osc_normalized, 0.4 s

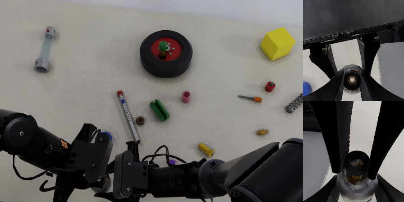R 157 66 63, -8 88 -46, 99 13 6, 44. L 154 68 116, -2 -45 -89, -99 13 -5, 20. Camera 10 -61 722, 48 7 -87, 14 -99 0

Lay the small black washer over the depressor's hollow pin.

[0.000, 0.000, 0.000, 0.000, 0.000, 0.000, 1.00, -0.002, 0.006, -0.044, -0.002, -0.008, 0.000, 1.00]
